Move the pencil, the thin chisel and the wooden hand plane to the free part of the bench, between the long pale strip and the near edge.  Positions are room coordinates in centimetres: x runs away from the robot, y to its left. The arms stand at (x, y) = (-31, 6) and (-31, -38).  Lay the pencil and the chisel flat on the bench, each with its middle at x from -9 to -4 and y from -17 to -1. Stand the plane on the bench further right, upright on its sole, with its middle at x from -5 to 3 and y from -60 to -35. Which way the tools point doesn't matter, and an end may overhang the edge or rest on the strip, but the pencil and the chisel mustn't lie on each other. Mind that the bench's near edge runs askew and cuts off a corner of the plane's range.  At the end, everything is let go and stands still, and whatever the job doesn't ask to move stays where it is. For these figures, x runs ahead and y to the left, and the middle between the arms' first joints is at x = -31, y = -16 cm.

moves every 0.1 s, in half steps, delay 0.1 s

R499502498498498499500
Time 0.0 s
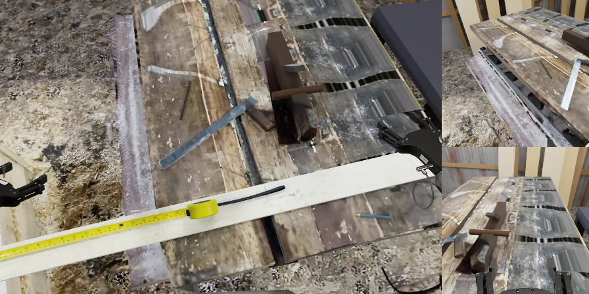C560 R593640345472527592596501529070e586666222 L408637314527557578594503466070e415643198

R498504494497496497500
R499510488493492489492
R500516484490488486492
R500520477487482481490
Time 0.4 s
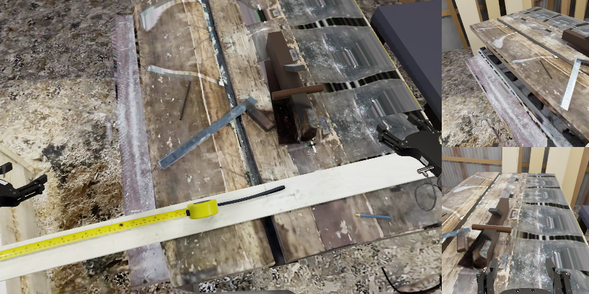C560 R592641344469531590594499533066e590665221 L408637314527557578594503466070e415643198

R501526473481480476494
R504528470481478474493
R502528468481476474495
R502530468480478472493
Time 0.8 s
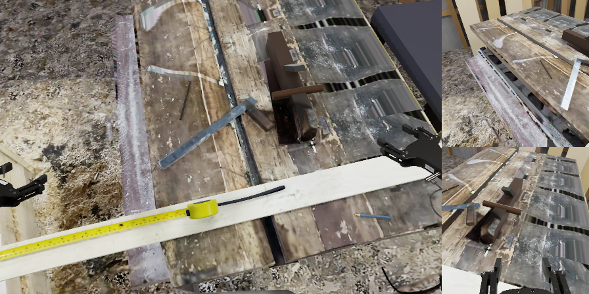C560 R592646338462546580587490547057e604659219 L408637314527557578594503466070e415643198

R500530469480478472495e592438486
R500530467479476475493e594428488
R503532466478476473495
R502530467480476472492
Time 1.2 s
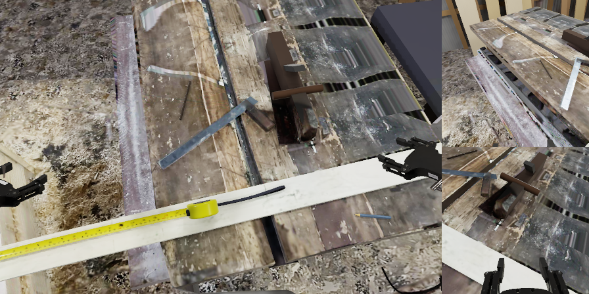C560 R591651331459563566576483563049e621648217 L408637314527557578594503466070e415643198

R502530468480476472495
R502530468480476472493e570406506
R502528468481476474495e569396509
R505532465478476471492
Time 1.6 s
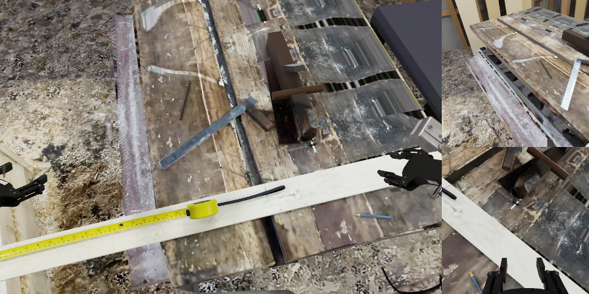C560 R590656325462577550561480577041e633634219 L408637314527557578594503466070e415643198

R503530466478476473495
R502526467481476474493
R502524468483476474495e533392533
R502524468481476474492e529368540
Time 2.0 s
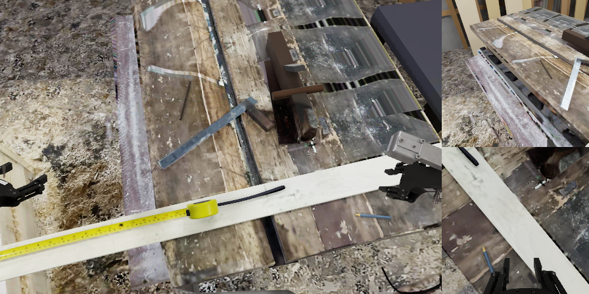C560 R590662318469589533543482588032e641615224 L408637314527557578594503466070e415643198

R510530466480476470495
R510526468482476470493
R519524470481478468495e475346569
R510520477486486479500
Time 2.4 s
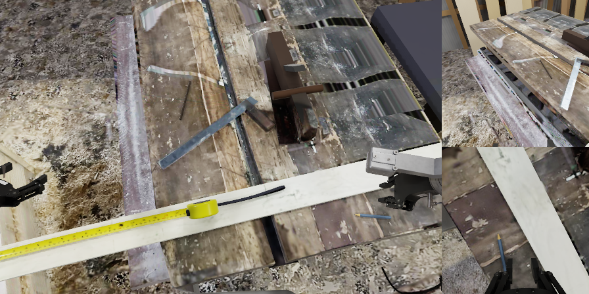C560 R590667312481597517526488596024e643585234 L408637314527557578594503466070e415643198

R503518481488488485500
R501516481488488487500
R502514485490486486500
R501512487493490489500e493496522
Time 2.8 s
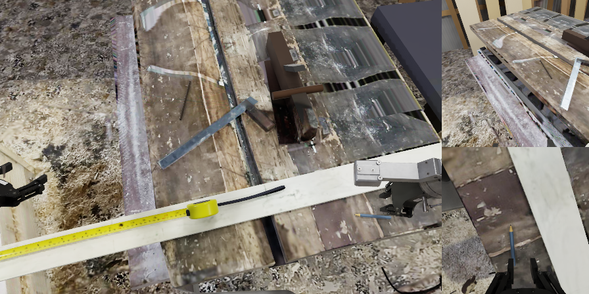C560 R591670308491599508516494599023e640574242 L408637314527557578594503466070e415643198

R499508490494492491500e497504519
R496510486492492492500
R498512486492492492500
R502508491494494491500e496504516
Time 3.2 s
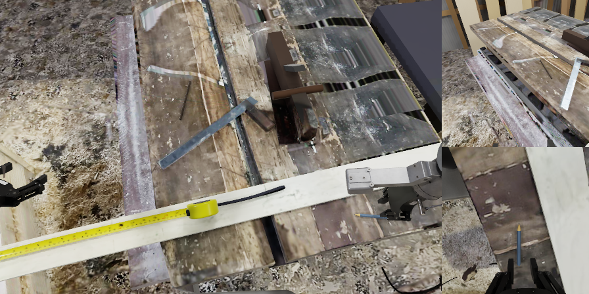C560 R591672306497600503510498600023e638573246 L408637314527557578594503466070e415643198

R500506494497494495500e501514510
R497504497
R499502496
hold
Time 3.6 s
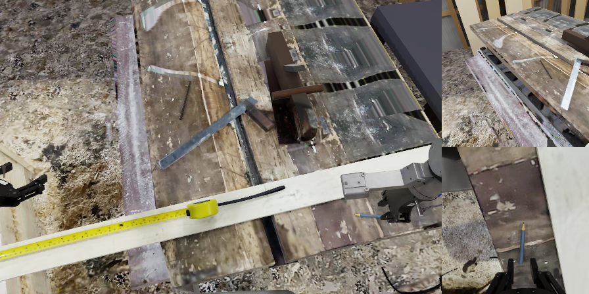C560 R591673305501600500506500600023e638574248 L408637314527557578594503466070e415643198

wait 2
R500502500500502506500
R501502502501502510500
R507506502501502520500
R507510502502502531500
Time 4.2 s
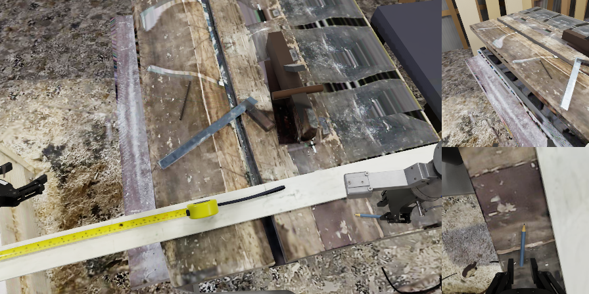C560 R591673305495600500506500600023e639576245 L408637314527557578594503466070e415643198

R509512504503504534500
R509510504503506536500
R509510504503506536500
R509512504503506536500
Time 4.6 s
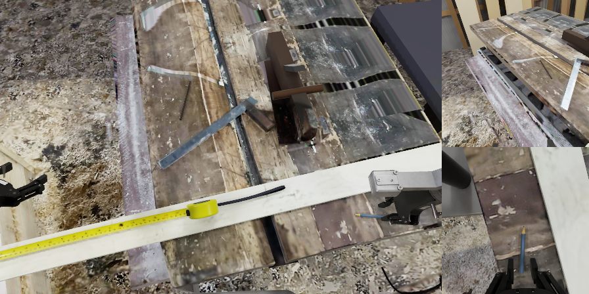C560 R592675305472596502506500600023e644589234 L408637314527557578594503466070e415643198

R501520504502504531500
R495528505502504522500
R494530502501502510500
R497528497
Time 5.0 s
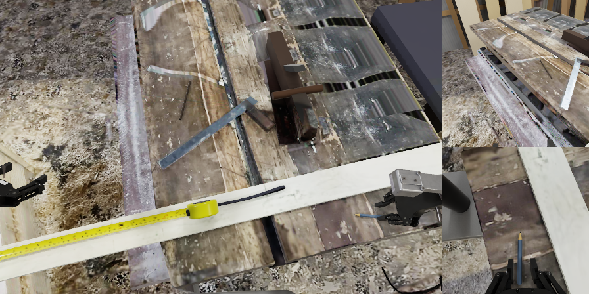C560 R591679306453588505509499600023e645596229 L408637314527557578594503466070e415643198

R495522495
R497518497
R497514497
R498514499
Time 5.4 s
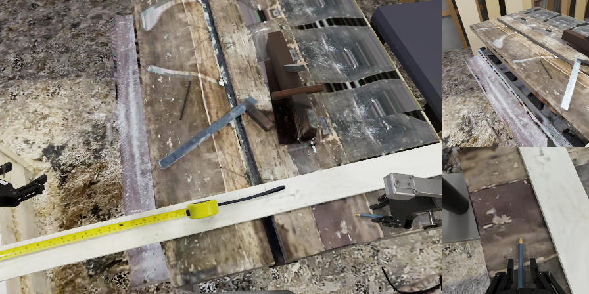C560 R589683306453588505509499600023e644592232 L408637314527557578594503466070e415643198

R498514499
R501512496
R501508498
R502504499498500499491
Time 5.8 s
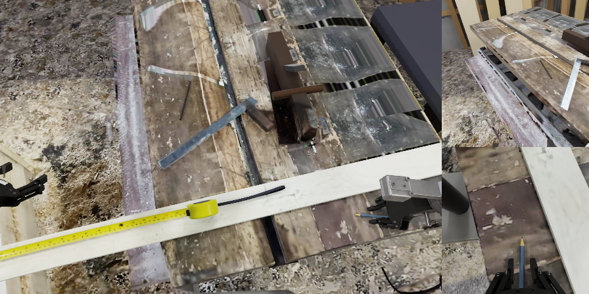C560 R589685306453588505509499600023e644590235 L408637314527557578594503466070e415643198

R502504499498500499491
R504506499499498498489
R502506499499498498493
R502504499499500498489
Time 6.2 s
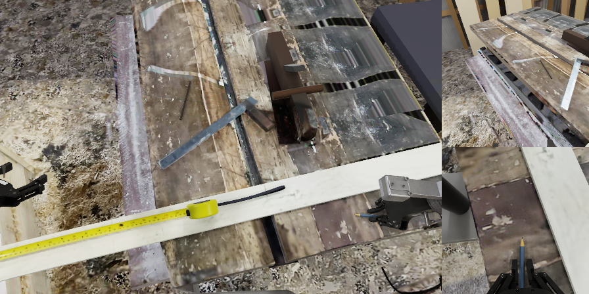C560 R589685306453588505508499600008e644589236 L408637314527557578594503466070e415643198

R504502499499500498493
R502502499500500500495
R502502499500500500495
R501502498500500500495
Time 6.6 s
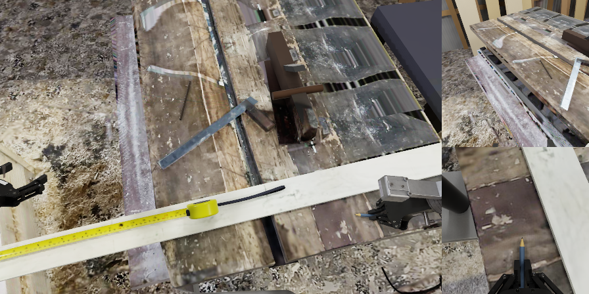C560 R589685306453588504508499600006e644588236 L408637314527557578594503466070e415643198

hold
hold
hold
hold
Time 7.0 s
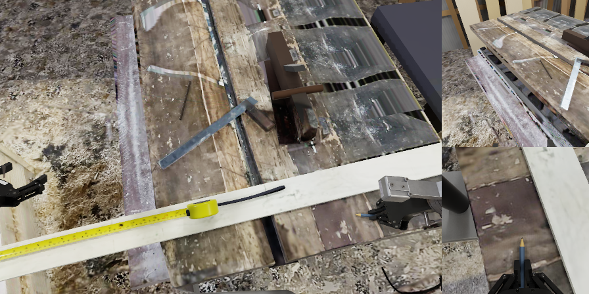C560 R589685306453588505508499600006e644590235 L408637314527557578594503466070e415643198

R502480499
R502458499
R496422507
R494398510
R491408519507502504495
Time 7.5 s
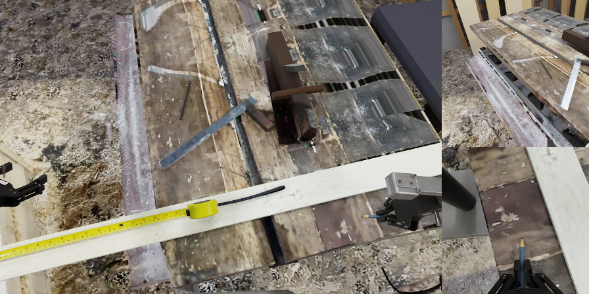C560 R590676303455589501507502600006e645596230 L408637314527557578594503466070e415643198

R494436516505502503495
R498470507
R497488505
R499496502
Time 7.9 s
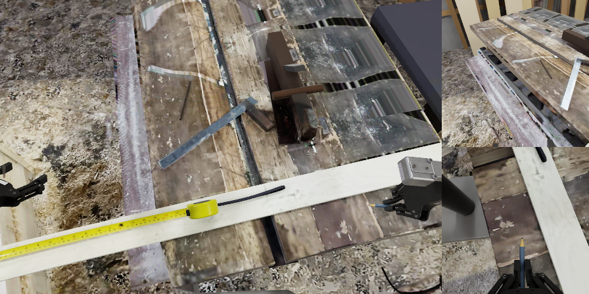C560 R589666305453588503508500600006e645601227 L408637314527557578594503466070e415643198

R501496502
R501496504
R501496504
R501496504
R501496504
R501498502
hold
hold
R501496502
R501498502
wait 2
R499500502e499504498
R492502502501502502495e499510498
R484506500500506506495e498518494
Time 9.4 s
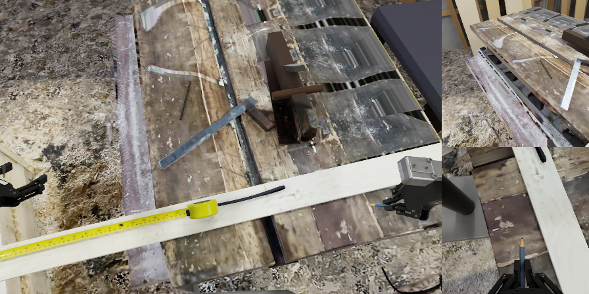C560 R589666305454589504509500600006e644602227 L408637314527557578594503466070e415643198

R473512499498510509495e497528495
R460516498497510511495e495536497
R446514500497508513495e492544502
R430512502498508515495e490552509
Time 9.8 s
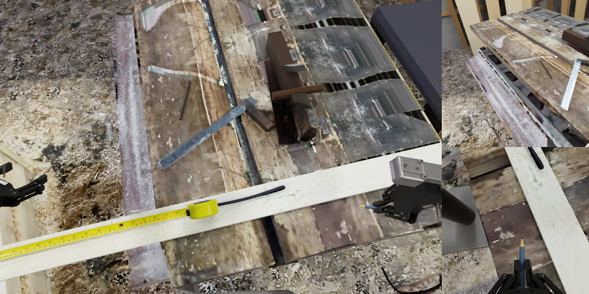C560 R582669305448585505516504599006e643609227 L408637314527557578594503466070e415643198

R414510504498506515495e486556516
R399506502496502516495e480560528
R386500501498498515495e477560539
R373492498500492515495e472556551
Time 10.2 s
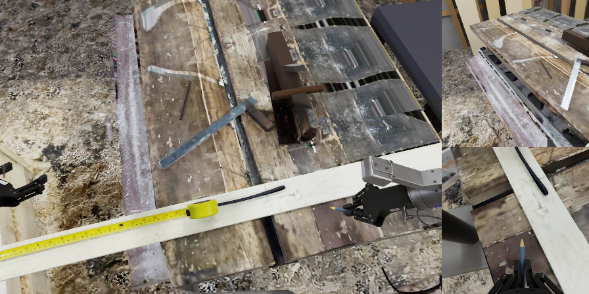C560 R563672305440580504518509598006e640619232 L408637314527557578594503466070e415643198

R365486490499488513495e469550562
R363480484500484508495e465542573
R368476477501480504495e461532581
R376474470504476501495e458520585
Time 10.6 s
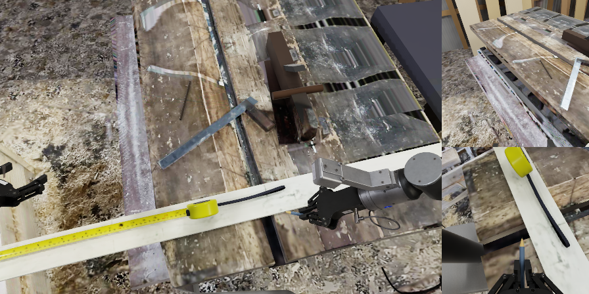C560 R538670301436577496509512599006e633627244 L408637314527557578594503466070e415643198

R387476464507474496495e459508587
R402480459510474491495e458496585
R419484459512474489495e457486582
R436490461511476487495e460478575
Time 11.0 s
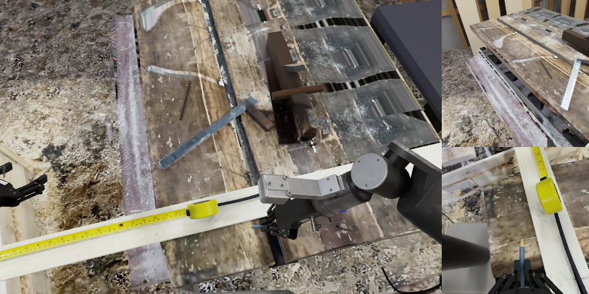C560 R518667293442581490492507599006e626628260 L408637314527557578594503466070e415643198

R453496463512480484495e463474565
R467498469512482484495e469472556
R477500475511484487495e474474544
R486502485508490492495e481480532
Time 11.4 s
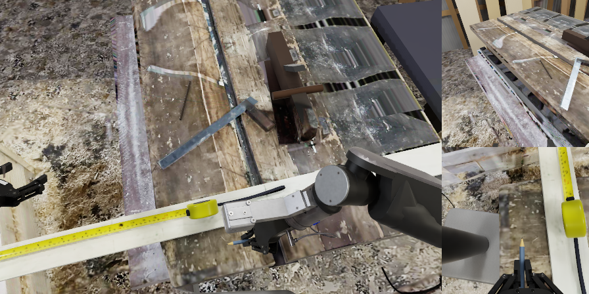C560 R512668287451586489482502598006e620624270 L408637314527557578594503466070e415643198

R494500491505494495495e490488517
R497500497e494494508
hold
hold
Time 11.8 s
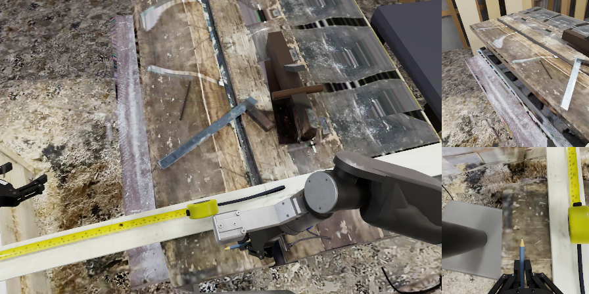C560 R511668285454588490478500598006e618622274 L408637314527557578594503466070e415643198

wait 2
R499518498
R499538498
R501554496
R503554497
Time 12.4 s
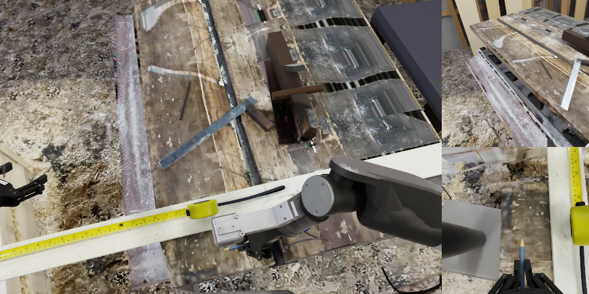C560 R510672285454588491478499598006e618624273 L408637314527557578594503466070e415643198

R503548497
R504538499
R504530499
R504522499e506496498
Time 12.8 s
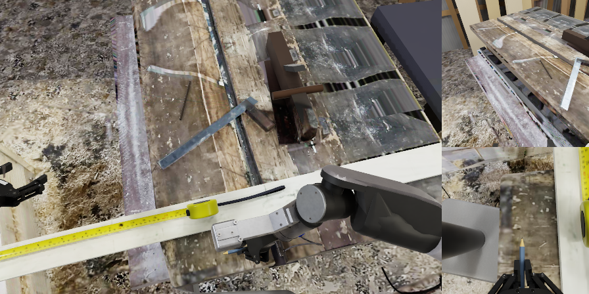C560 R510680285454588490478500598006e618626271 L408637314527557578594503466070e415643198

R504520499e504494501
R507518502
R507518502
R507518502
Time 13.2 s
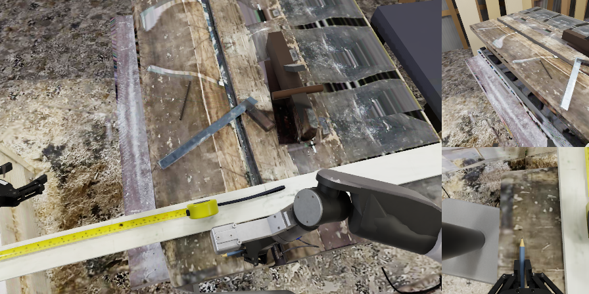C560 R510684285454588490478500597006e618626271 L408637314527557578594503466070e415643198

R507518502
R507514502
R506508500
R504506501
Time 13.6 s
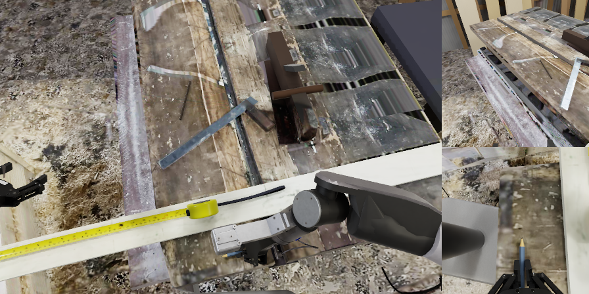C560 R510686285454588490478500597006e618627271 L408637314527557578594503466070e415643198

R504504501
R504504501
R504502501
R504502501
R504502501
R504502501
R504502501
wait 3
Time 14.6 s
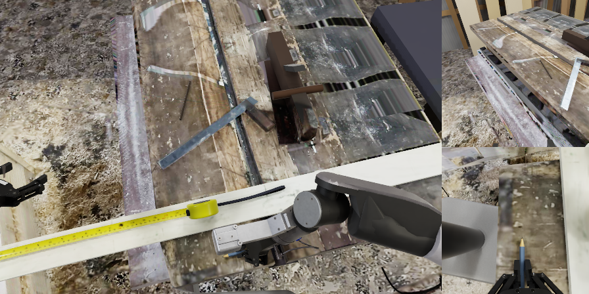C560 R510686285454588490478500598006e618627270 L408637314527557578594503466070e415643198

hold
R500500500500500500514
R500498500500500500505
R500496500500500500505
R500494500
R501480502
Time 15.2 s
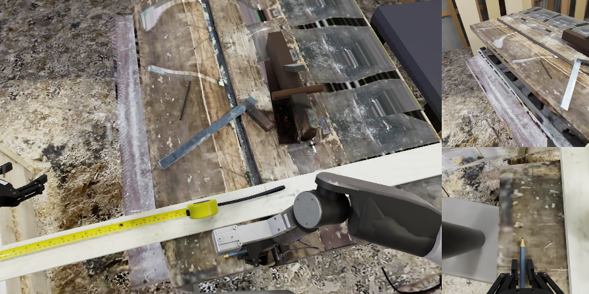C560 R510686285454588490478500598012e618627271 L408637314527557578594503466070e415643198

R501466504
R499434504
R499410504
R498398507504500501524
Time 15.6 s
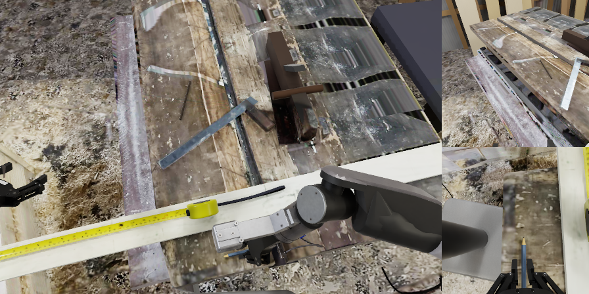C560 R511678284455589489478502598012e618624272 L408637314527557578594503466070e415643198

R496398509504500501524e499446529
R495422505502498501532e500452523
R497448511504500501519
R499474502502500501511
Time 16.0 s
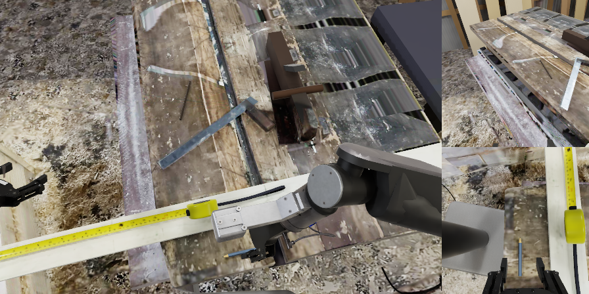C560 R511661285455589489478501598046e618616276 L408637314527557578594503466070e415643198

R496488501
R498496499
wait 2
R497498503e499498502
R493498514499504502500e497496505
R487498528499508502500e494492508
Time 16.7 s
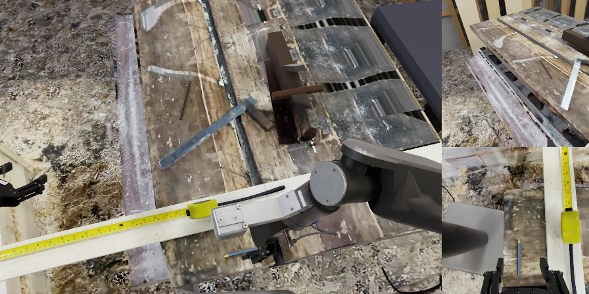C560 R510659286454588490479500598052e618615277 L408637314527557578594503466070e415643198

R483498544499514504500e490490511
R478496558498518507500e489486513
R478496572498520507500e488484516
R476496589498526507500e484480519
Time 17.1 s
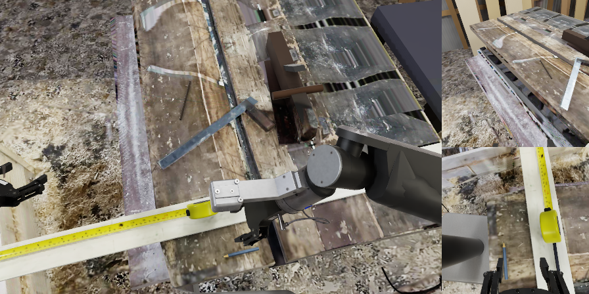C560 R507659297449586495492501600052e617612279 L408637314527557578594503466070e415643198

R477494601498532507500e483478521
R484494614500536506500e483474521
R492492626500540506500e482472519
R503490638502546506500e482470519
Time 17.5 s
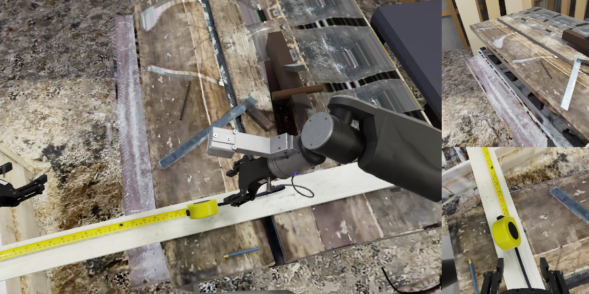C560 R504658317445583505514503599052e614608282 L408637314527557578594503466070e415643198

R515488645503550505500e482468519
R530486647503552503500e480466518
R545484649502554501500e480466518
R559480648502556499500e478464518
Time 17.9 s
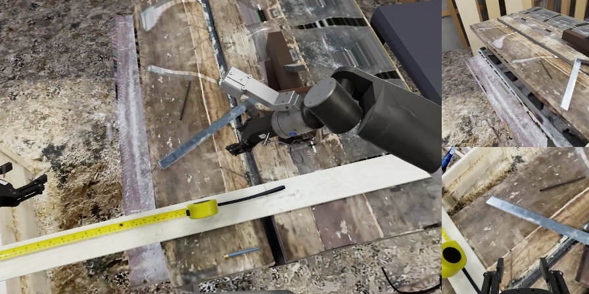C560 R511655350449581529554504584052e611601285 L408637314527557578594503466070e415643198

R574476640502556499500e479464516
R583474627503556497500e481466513
R590472615503554495500e480466511
R589470596501550496500e480468511
